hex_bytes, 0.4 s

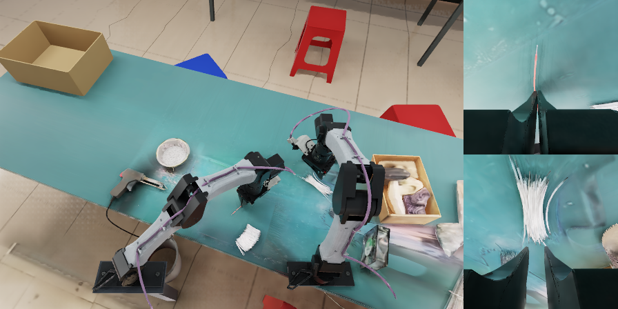R 332 904 470, 0 100 3, 70 -2 72, 16. L 45 964 380, -2 100 -1, 62 0 -79, 0. Camera 978, 0 85 53, 100 0 0

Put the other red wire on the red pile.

800800800800800800CDB7EC8127E380C804815FFF
